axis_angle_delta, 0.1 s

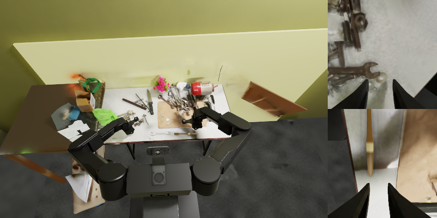R 445 -263 78, 0 0 -100, 100 -1 0, 25. L 461 222 36, 13 -19 -97, -81 -58 0, 33. Camera -195 -30 1263, 57 0 -82, -4 -100 -2

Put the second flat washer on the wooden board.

right position: 0.0 0.0 0.0; gripper: 2.5
left position: -0.1 0.2 -0.4; rotation: 0.90 0.09 0.42 0.6; gripper: 3.4
